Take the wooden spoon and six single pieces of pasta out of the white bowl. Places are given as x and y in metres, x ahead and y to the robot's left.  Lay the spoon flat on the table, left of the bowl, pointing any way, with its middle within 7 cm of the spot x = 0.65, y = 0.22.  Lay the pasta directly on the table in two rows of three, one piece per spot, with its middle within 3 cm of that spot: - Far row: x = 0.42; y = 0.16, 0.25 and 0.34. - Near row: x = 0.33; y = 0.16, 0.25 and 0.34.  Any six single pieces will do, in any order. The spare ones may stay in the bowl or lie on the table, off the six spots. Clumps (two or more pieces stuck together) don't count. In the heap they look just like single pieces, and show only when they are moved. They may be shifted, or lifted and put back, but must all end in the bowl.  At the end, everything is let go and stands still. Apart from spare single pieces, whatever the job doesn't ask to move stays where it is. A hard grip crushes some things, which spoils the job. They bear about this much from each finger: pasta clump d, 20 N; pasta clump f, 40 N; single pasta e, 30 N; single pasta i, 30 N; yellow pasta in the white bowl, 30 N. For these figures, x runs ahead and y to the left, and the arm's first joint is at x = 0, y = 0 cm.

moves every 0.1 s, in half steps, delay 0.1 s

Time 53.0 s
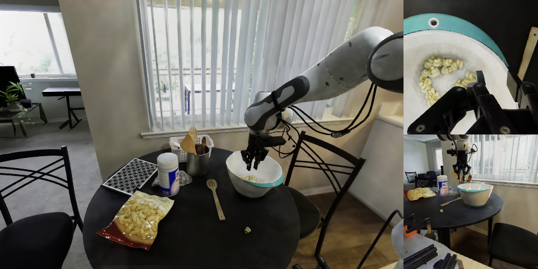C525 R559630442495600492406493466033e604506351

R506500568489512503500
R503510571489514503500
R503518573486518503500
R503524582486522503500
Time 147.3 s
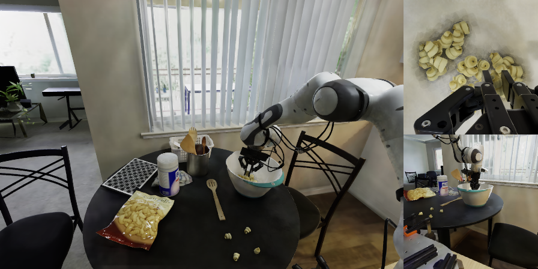C525 R562653470489599500404490526017e598527372

R487368472512458481490
R483370474512458481490
R486386474511464483490
R490400472506468484490
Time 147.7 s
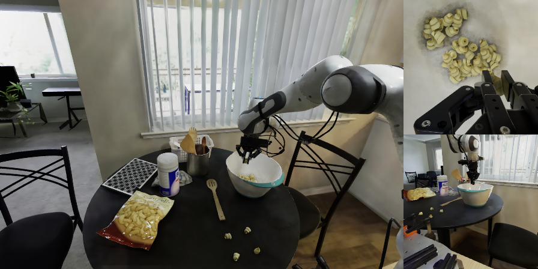C525 R557635471496600507400496506017e597520366

R502434469502480489490
R509462470500488492490
R514480470497494494490
R514490470497498494490
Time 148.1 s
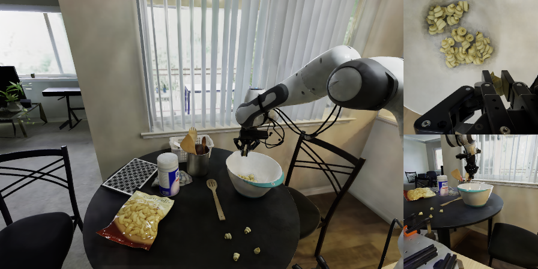C525 R556630471498600509400498499017e597517363

R514490470497498494490
R510488471
R510486471
R507486471
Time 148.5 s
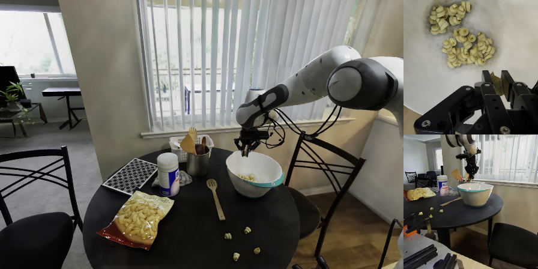C525 R557631471498600509400498499017e597517363

R507486471
R507486471
R509486473
R510486471
R509486473
R509486476
R508488477
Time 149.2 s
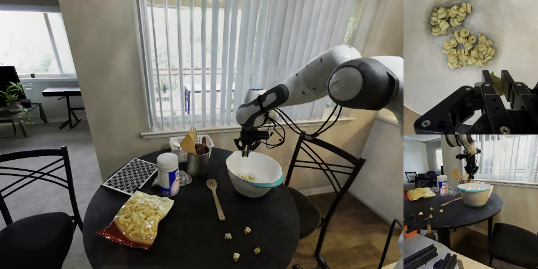C525 R557630470499600508400499498017e597517362

R506488479
R506488479
R506488479
R508488480
R508488480
R506488481
R505490483
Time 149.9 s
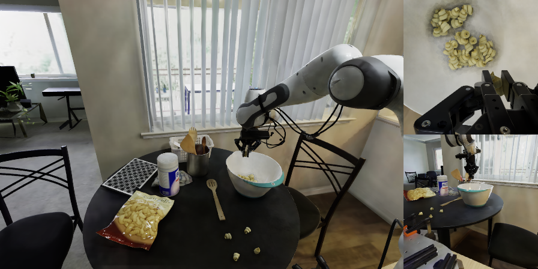C525 R557630469499600508400499498017e597516362

R505492486
R505494486
R504494487
R504494487
R504492487
R504492487
R504492487
R504492487
R504494487
R504494490
